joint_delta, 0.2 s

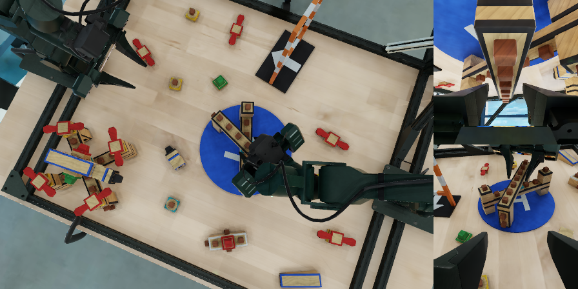R joints 1 28 27 -28 1 2, 7 -220 207, 3 88 -48, 100 -5 -2, 48. L joints 19 96 49 -5 28 31, 42 63 91, -28 -66 -70, 92 -40 1, 47. Camera 158 31 766, -14 -7 -99, -38 93 -1

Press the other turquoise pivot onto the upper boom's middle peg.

R482605578475536585499 L514452502446507509502
